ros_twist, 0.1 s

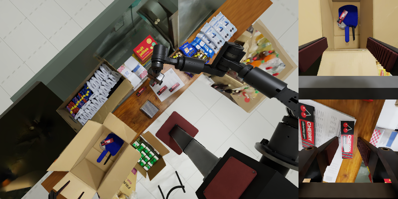R 588 -216 21, 0 0 -100, 100 8 -1, 42. L 529 508 291, 1 -35 -94, -100 -4 0, 83. Camera 502 -50 980, 3 -4 -100, -77 -63 0

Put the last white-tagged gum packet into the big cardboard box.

right_twist: {linear: {x: 0.003, y: 0.000, z: -0.002}, angular: {x: 0.00, y: 0.00, z: 0.00}}
right_gripper: {position: 0.043}
left_twist: {linear: {x: 0.000, y: 0.000, z: 0.000}, angular: {x: 0.00, y: 0.00, z: 0.00}}
left_gripper: {position: 0.086}
